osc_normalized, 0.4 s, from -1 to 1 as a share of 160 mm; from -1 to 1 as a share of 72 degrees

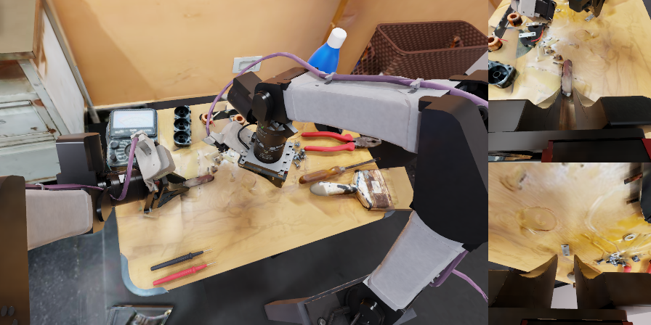R 285 -165 18, -8 -9 -99, 78 -63 0, 25. L 322 39 18, 11 -96 -27, -99 -12 0, 19. Camera 92 72 554, 40 -28 -87, -30 -94 16

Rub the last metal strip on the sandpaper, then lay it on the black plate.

[-0.005, 0.010, -0.063, -0.001, 0.007, 0.000, 0.41, -0.001, 0.000, 0.000, 0.000, 0.000, 0.000, 0.83]
